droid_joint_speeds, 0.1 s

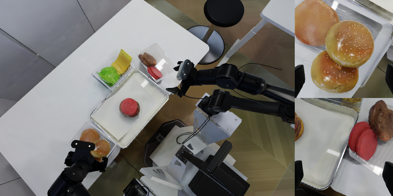R joints 18 44 -35 7 41 -7, 217 -197 163, 64 27 -72, 38 -92 -1, 99. L joints 5 73 -55 -8 67 64, 242 278 121, 16 -5 -99, -83 -54 -11, 100. Camera 143 42 745, 16 -17 -97, -73 -68 0

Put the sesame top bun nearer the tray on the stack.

[0.00, 0.00, 0.00, 0.00, 0.00, 0.00, 0.00, -0.03, 0.20, -0.12, 0.01, 0.03, 0.13, 0.00]
